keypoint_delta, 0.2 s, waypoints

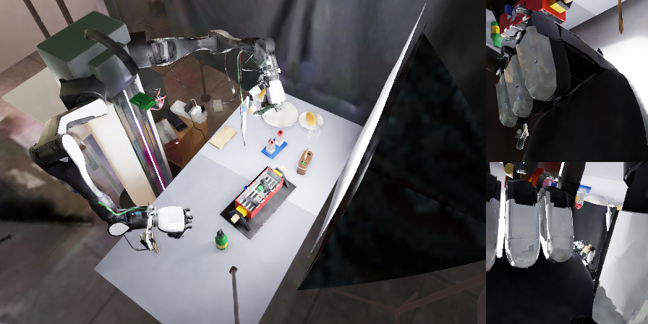R -245 1088 458, 2 84 54, -99 8 -9, 39, tips 32 102 73, 35 37 78, 22 74 4, 40 70 -7, 51 71 -24. L 37 899 861, -77 26 -58, 63 47 -62, 24, tips 35 -94 82, 36 -42 83, 20 -70 21, 33 -71 6, 48 -69 -7. Camera 1161, 0 83 56, 100 0 0

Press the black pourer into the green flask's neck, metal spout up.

R480502533490510491479508475t500500500i500501500 L522514544487488514517511484t500500500i500500500
